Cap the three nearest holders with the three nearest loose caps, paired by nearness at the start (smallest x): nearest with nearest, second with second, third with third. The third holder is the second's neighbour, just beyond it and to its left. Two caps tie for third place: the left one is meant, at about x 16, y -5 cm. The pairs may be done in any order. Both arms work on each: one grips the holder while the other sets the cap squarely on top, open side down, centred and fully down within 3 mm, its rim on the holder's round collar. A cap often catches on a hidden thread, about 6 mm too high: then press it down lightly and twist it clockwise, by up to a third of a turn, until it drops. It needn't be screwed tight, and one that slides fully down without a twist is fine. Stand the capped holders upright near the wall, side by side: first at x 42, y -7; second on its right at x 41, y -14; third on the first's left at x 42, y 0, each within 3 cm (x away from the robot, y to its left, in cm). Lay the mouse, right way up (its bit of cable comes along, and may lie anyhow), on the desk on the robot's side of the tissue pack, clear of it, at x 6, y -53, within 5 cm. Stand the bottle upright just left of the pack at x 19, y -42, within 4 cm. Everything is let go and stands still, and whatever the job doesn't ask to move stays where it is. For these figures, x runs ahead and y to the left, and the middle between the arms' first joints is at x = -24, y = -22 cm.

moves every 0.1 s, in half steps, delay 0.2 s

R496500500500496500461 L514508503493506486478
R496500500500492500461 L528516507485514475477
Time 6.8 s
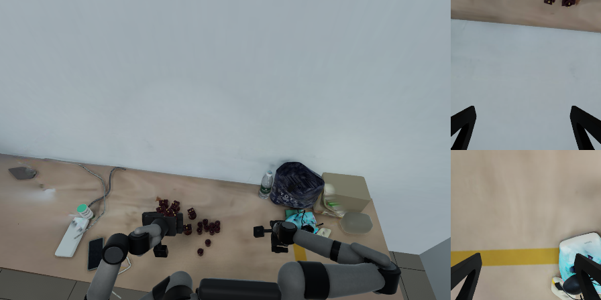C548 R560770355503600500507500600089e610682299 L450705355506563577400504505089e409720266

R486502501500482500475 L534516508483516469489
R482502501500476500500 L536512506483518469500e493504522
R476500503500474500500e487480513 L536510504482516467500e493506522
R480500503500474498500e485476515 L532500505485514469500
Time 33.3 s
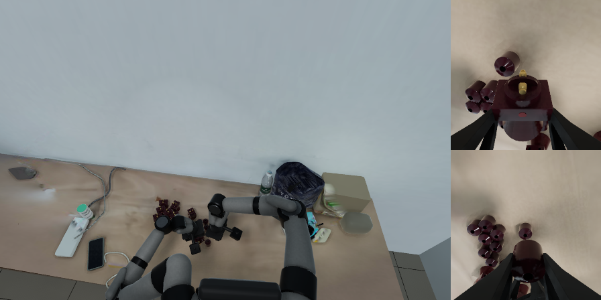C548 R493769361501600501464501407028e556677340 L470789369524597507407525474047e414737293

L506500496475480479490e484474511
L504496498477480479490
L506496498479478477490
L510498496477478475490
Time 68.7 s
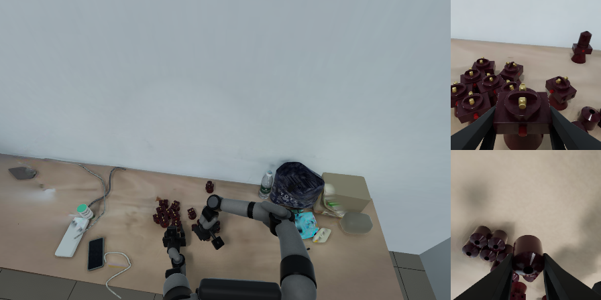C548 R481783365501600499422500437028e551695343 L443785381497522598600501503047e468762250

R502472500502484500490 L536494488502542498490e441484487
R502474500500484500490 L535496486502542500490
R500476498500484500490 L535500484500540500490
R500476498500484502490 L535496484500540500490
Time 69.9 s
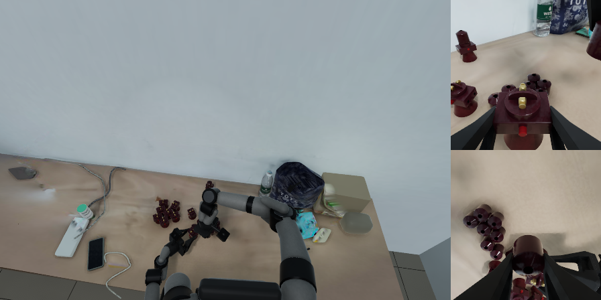C548 R482769364501600501447501415028e551690344 L464785371571522566568500427047e442756250

R500500490498484500490e492494500 L533492486502540498490
R500500494498484500490e490490498 L533490486502540498490
R498498494500482498490 L531490487502540498490
R498500492500482498490 L529490487502540498490
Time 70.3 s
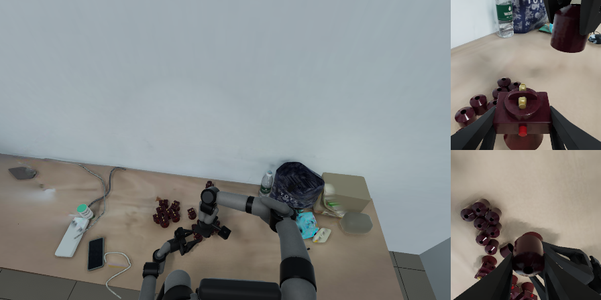C548 R482768364500600500454500411028e551691344 L470785368585522547548499412047e436754256

R496500492498488502490 L516490495502524500490
R498504490496490502490e496492498 L514488495504522498490
R500504494498490500490e494482498 L518490491502526498490
R500502500502490498490 L518492493502524498490
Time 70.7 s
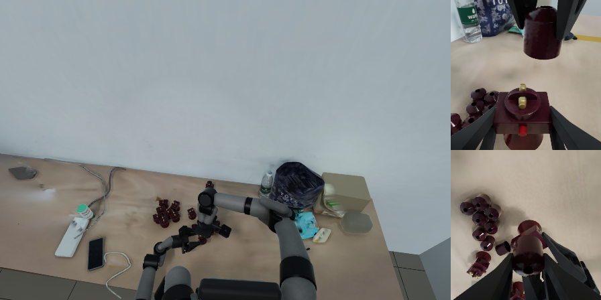C548 R482768363500600500465500406028e550692344 L476784365595522523524499403047e430753264

R498500498500494500490 L510488500504514498490
R498502494498494500490 L508494498502512498490
R500502492498494500490e490472496 L508496496500514500490e479486523
R498502494498494500490e488462495 L510494496502514500490e475484525
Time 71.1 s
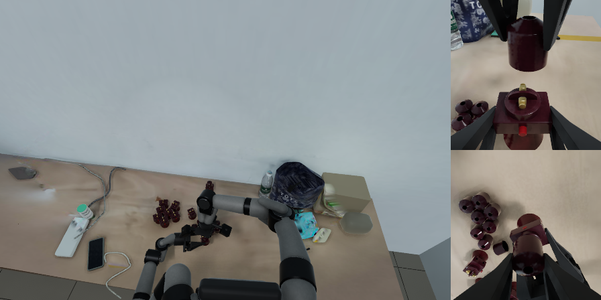C548 R482768363500600501469501405028e549690344 L479784364597521511511500401047e427752270

R500500502502494498490 L506490498502514498490
R498498504502494500490 L508492498502512498490
R498500500500494500490 L508492498502514498490
Re488470495 L506492498502510498490e481484521
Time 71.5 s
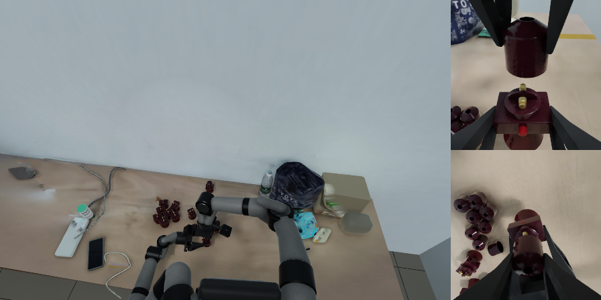C548 R482768362500600500473500404028e548686343 L481784362598522502502499400047e424750273

R500502496e488468495 L500492502e483484513
L496492504
L498492504
L498492504
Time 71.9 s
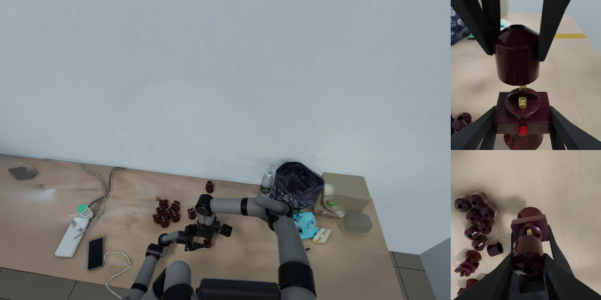C548 R482769362501600501475501403028e547683343 L482784361597522496496499400047e422748276

L498492504
L498496504
L498496502
hold
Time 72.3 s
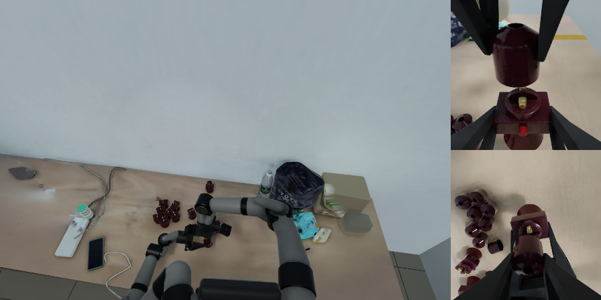C548 R482768362500600500475500403028e547683343 L482784361598521496496500400047e422748276

hold
hold
hold
R496506498
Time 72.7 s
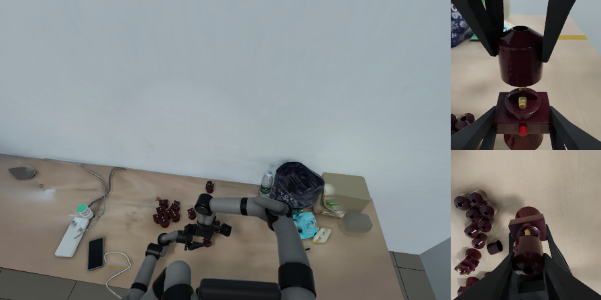C548 R482768362501600500475500403028e546683343 L482783362598521497497500400047e422748277

R492512498
R494518498
R496522498e490496498
R500516498e492490496
R498508500
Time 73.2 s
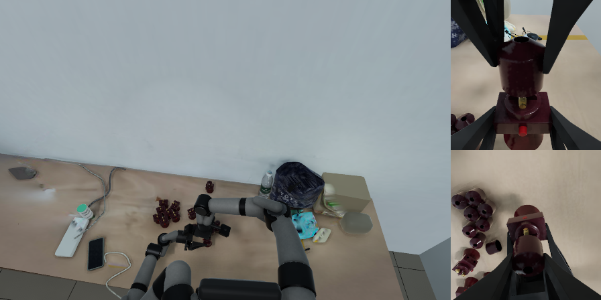C548 R481771362500600500475500403028e545683343 L482783362598521497497500400047e422748277

R500508500
R500512500
R500508500
R500510500
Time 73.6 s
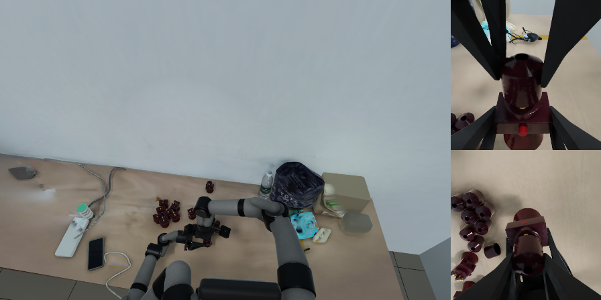C548 R481773362501600500475500403028e544683342 L482783362598521497497500400047e422748276

R500512500e496496498
R500516500e494498498
R502514502 L504496502
R502510502 L504492504
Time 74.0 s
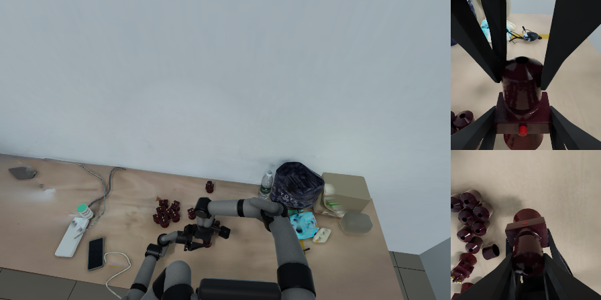C548 R481774362500600500475500403028e543683342 L482784362598521497497499400047e422748276

R502508500 L502492504
R502508500 L502492502
R502508500 L502494502
R502508500 L504494502
R502508500 L502494502
R504508500 L502494502
R502508500 L502494502
R502508500 L502494502
R502508500 L502496502
R504508500 L502496502
R502508500 L502496502
R502510498 L502496502
R502510498 L502496500
R502510500
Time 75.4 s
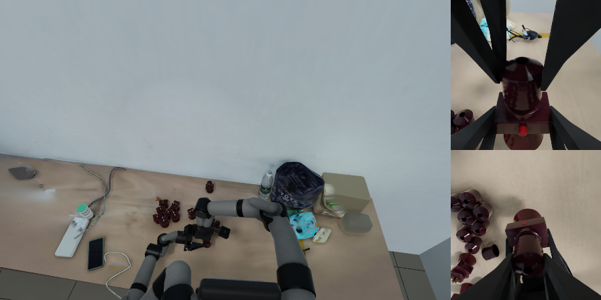C548 R481774362500600499475500403028e542682342 L481785362598522497497499400047e422748276

R502510498
R502510498
R502510498
R502510498
R502510498
R504508498
R504506498
R502506500502538502490
R502508500502546502490
R500508502500572502490
R502508502500600500490
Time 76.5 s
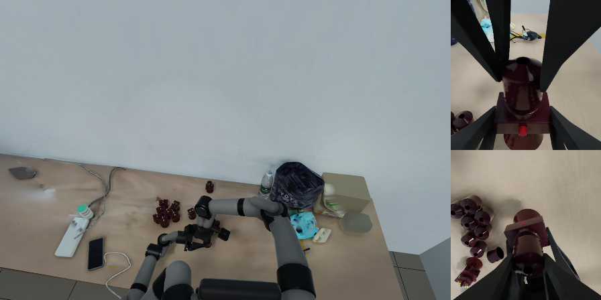C548 R481774361501600500467500406028e543682342 L482784361598522497497499400047e422748276

R502508504500616500490
R504508504502614498490
R506508500502612498490
R506504498500612500490
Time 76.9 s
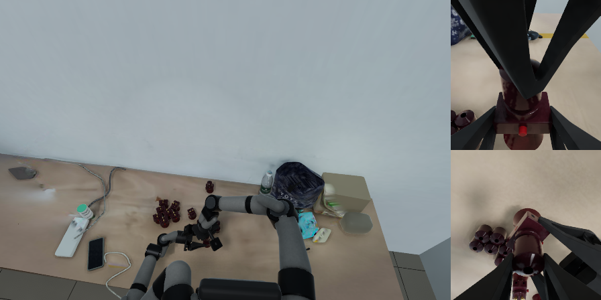C548 R481774362500600500411500454028e548677340 L481784362598522498498499400047e422748276

R506504496498612500490 L502504496
R506504496498612500490 L500506496
R504506492498610502490 L500510494
R502510490498562502490e508538510 L500510494
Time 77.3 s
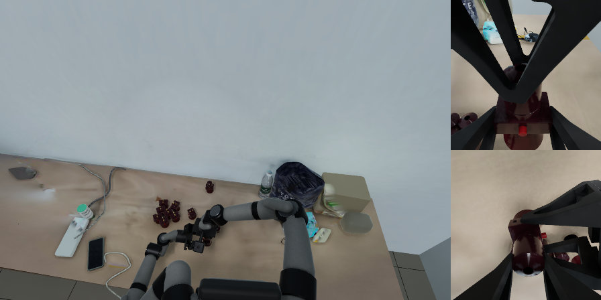C548 R481774363501600501406500535028e554676340 L482783363598521498498501400047e422748277

R498514492496516502490e506526506 L498512494
R498512492 L498510496
R498508494 L498506498
R498508496 L498506498
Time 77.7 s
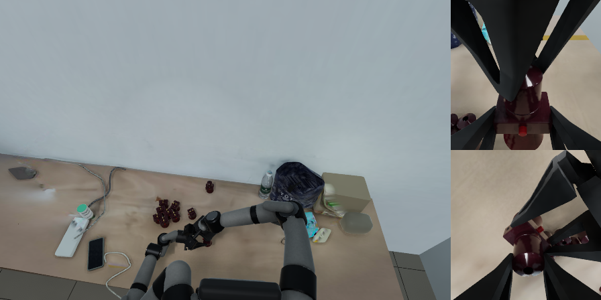C548 R482775363501600501426500568028e555680341 L482783362598521498497500400047e422748277

R498508496 L498506498
R498506496 L498504498
R498506496 L498504498
R500506496 L498504498
R500506496
R498506496
R498506496
R498506496
R500506496
R500506496
R498502496498498500518
R498498496498498500518
R500498496498498500516
R498498496 L496506504e492494502
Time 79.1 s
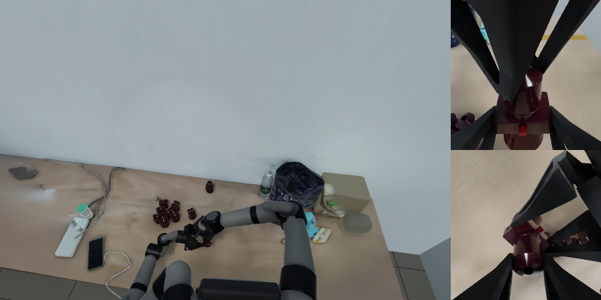C548 R482775362501600501426500568029e555680341 L482784362598521497497500400047e422748277

R500488494 L496506504e490490504
R502474494 L496504504
R512452495498500502506 L496504502
R522434499498500502506
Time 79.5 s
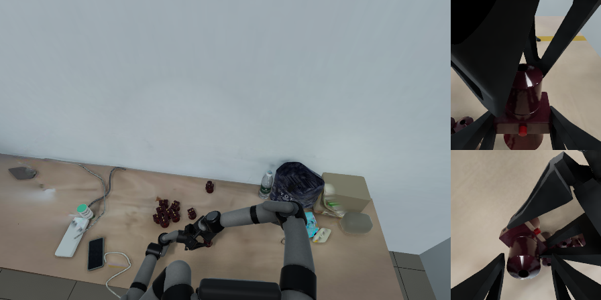C548 R482774362501600501426500567044e556679340 L482783362598521496496500400047e421748277

R548452502 L500502510500494500490
R570476501498498498500 L503502518500490500490e494494504
R574488501 L505502520498488500490e496496504
R576496499500490498500 L508502538498480500490
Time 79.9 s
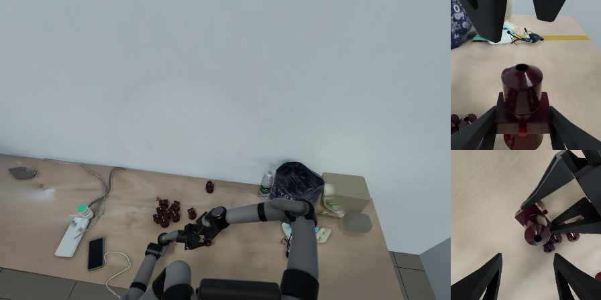C548 R487764362499600501426499567049e562672337 L482783363598521499499501400047e421748277

R574498497500482500500 L513500557500470500490
R556500497500488500500 L514496543502478500490
R550506498500482500500 L516498545502478500490
R550514490500468500500 L515502563500468502490
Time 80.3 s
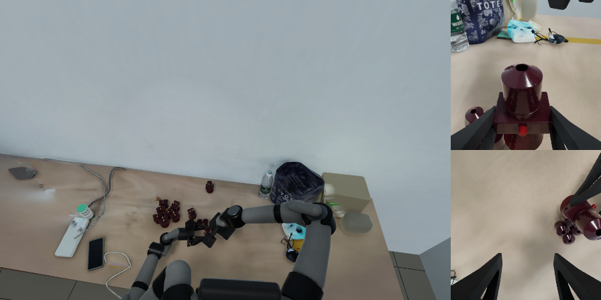C548 R502764361500600499421501562049e572667332 L483784371597521514515499401047e422749278

R563522487498464500500 L519498573500462500490
R562520493500464500500e543502474 L521496571502464500490
R560518493502462500500 L519496573502464500490
R562522491500464500500 L519494573502462500490
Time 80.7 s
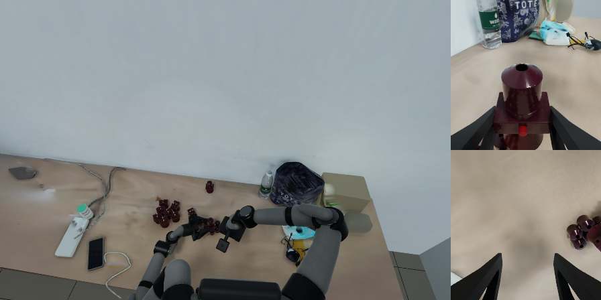C548 R510767359500600499411501546049e578666328 L485784382592521533534499406047e426752279

R563526487498464500500 L517492575502462500490
R562524491500464500500 L519492573502464500490
R540516492498480500500 L517494575502464500490
R516504497 L515498575502462500490
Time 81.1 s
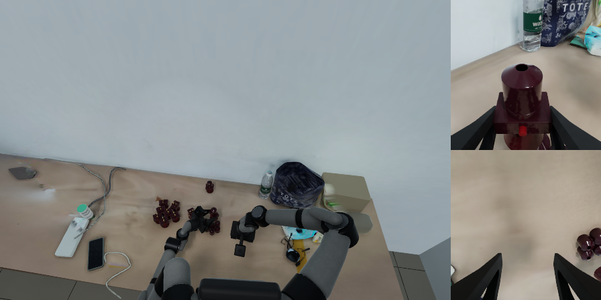C548 R523771358500600500401500517049e584666323 L489785398578522559561499421047e435757282

L515498573502462500490
L515494573502462500490
L515494575502462500490
L517494575500462500490
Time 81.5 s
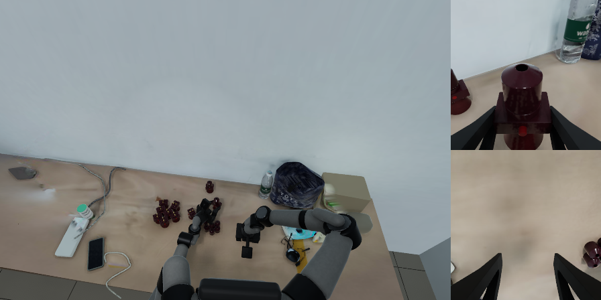C548 R527773357501600500401501512049e585666322 L492785413559521578580500440047e446762289

L519498573500466500490
L517500571502470500490
L517510569502476500490
L521514567504482500490
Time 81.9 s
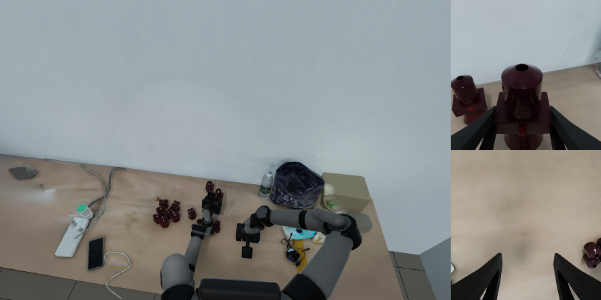C548 R527773357501600499401501511049e585666322 L494786426539522589592500460047e457763297

L514504541504490500490
L508506534
L506514534502496502490
L510522534
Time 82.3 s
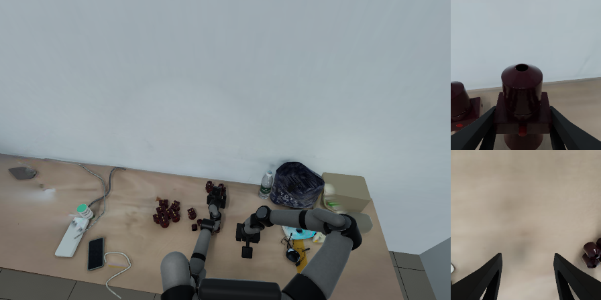C548 R527773357501600499401501511049e585666322 L497791437527522594596499472047e467760309

L511506526
L507502522
L505508516
L509512512
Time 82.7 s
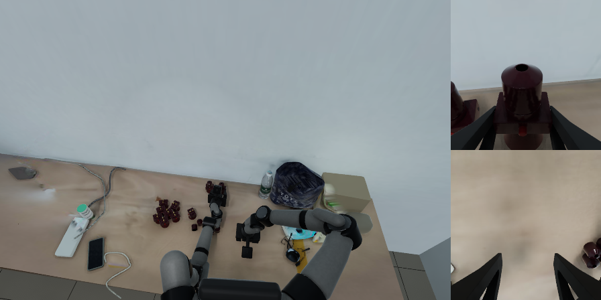C548 R527773357501600499401501511049e585666322 L497795442525522594597500474047e471756316

L508508510
L508502510
L508500510
L508498506
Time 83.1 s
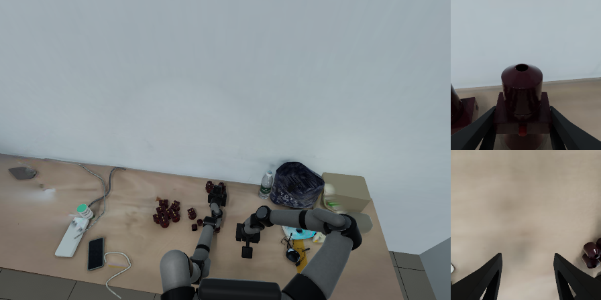C548 R527773357501600499401501511049e585666322 L497799444524522594597500475047e472754320

L508500504
L506502502
L506504502
L506500504
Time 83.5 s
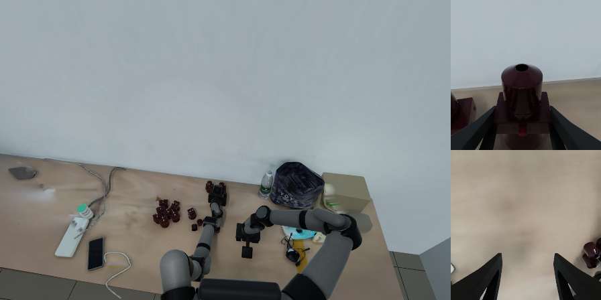C548 R527773357501600499401501511049e585666322 L498799445524522595597500475047e473753322

L506496504
L506492504502500500526
L506494502502500500526
L506494502502502500523
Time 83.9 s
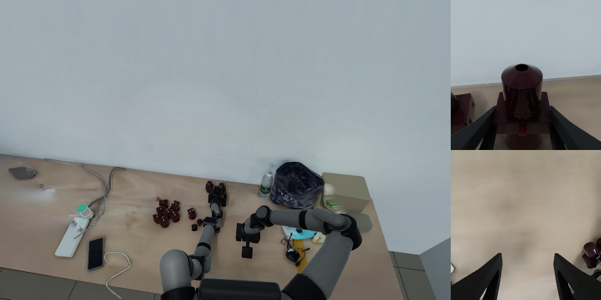C548 R527773357501600499401501511049e585666322 L498801445524522594597500475047e473752323

L504498502502502502505
hold
hold
hold
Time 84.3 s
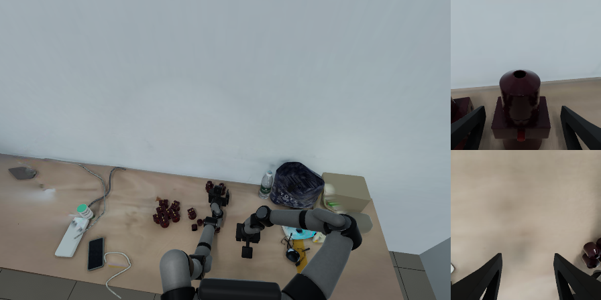C548 R527773357501600499401501511049e585666322 L498800445525521595597500475071e474752323

hold
hold
hold
hold
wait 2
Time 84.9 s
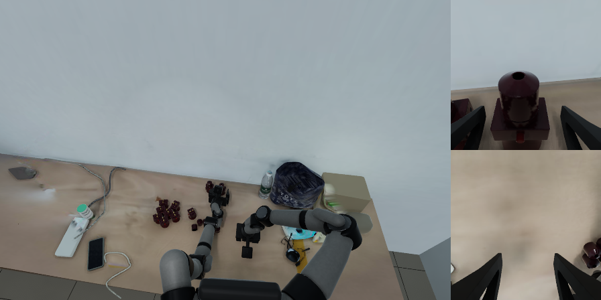C548 R527773357501600499401501511049e585666322 L498800445525521595597501475071e474752322

L498492490
L495482480
L488470460
L473476443
L478492453
L464498460496496500488
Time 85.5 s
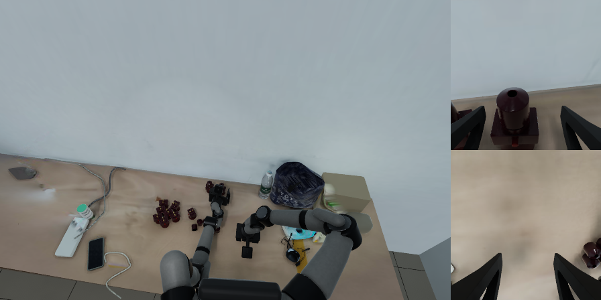C548 R527773357501600499401501511049e585666322 L499792442526519595596501473071e471757315

L450490460496496498488
L442478463498496500494
L440488463496496500500
L436490461
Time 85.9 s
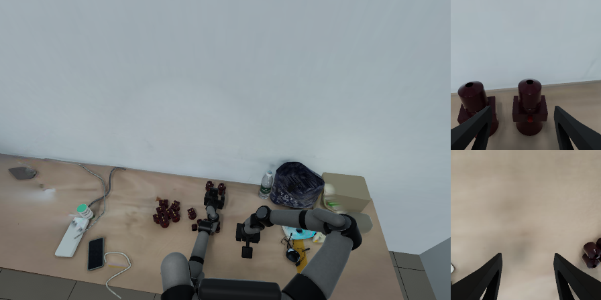C548 R527773357501600499401501511049e585666322 L493788435525519595597501475059e466762305

L436490461498496500500
L459496474e487508469
R492502502502498500492 L463498472496498498500
R484504505504498500491 L452492466498496498500
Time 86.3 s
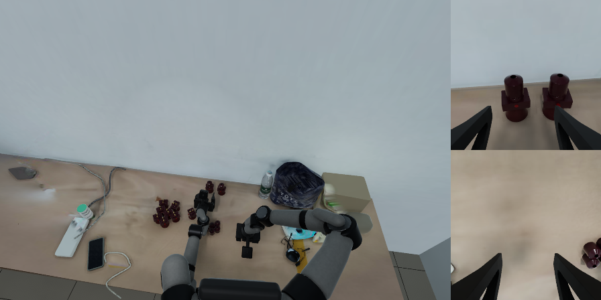C548 R527773357501600499401501511049e585666322 L479784428521520596598502479059e459764296

R480504507504498500495 L438484463500494498500
R484504507 L463500474
R471506513506496500500 L465504470496496498500
R455510520510496500500 L456500462498494498500
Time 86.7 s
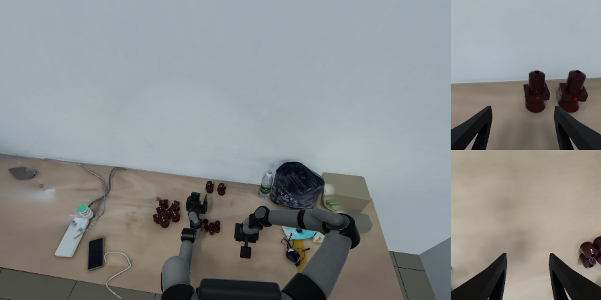C548 R525773357500600500401500510040e584667324 L469781423517520597598501482059e457765289

R441510525510494500500 L438498455498490500500
R465508514506494498500 L467506469496494498500
R463510518508496498500 L471506469498494498500
R449514524512496497500 L456506460498490498500
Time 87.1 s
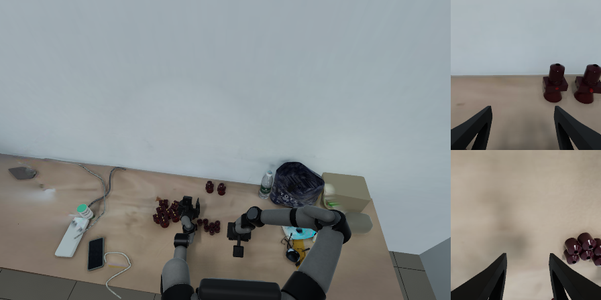C548 R517774360499600504400499508040e581669327 L459780417512520597599502487059e455765283

R429514527512492499500 L440506451498486498500
R451510514506494500500 L466510466498492498500
R457510516508496498500 L466510467498490498500
R451514524512496497500 L454506460500486498500
